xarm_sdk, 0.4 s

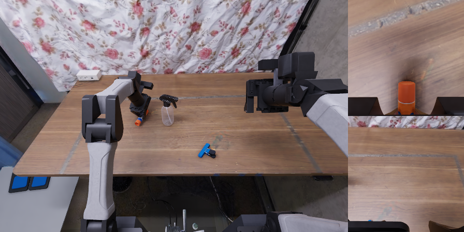R 341 -247 234, 75 0 -66, 0 -100 1, 72. L 523 215 17, 35 -14 -93, -34 -94 1, 23. Camera -66 37 637, 69 1 -73, -1 -100 -2
right.set_servo_cartesian([341.0, -247.1, 234.0, 179.2, -48.9, 0.8])
right.set_gripper_position(828)
left.set_servo_cartesian([522.8, 214.7, 17.0, 179.5, -22.3, -19.7])
left.set_gripper_position(266)

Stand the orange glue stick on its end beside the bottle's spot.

right.set_servo_cartesian([340.9, -247.1, 233.8, 179.2, -48.8, 0.9])
left.set_servo_cartesian([465.1, 235.8, 45.1, 180.0, -24.7, -20.1])
left.set_gripper_position(132)
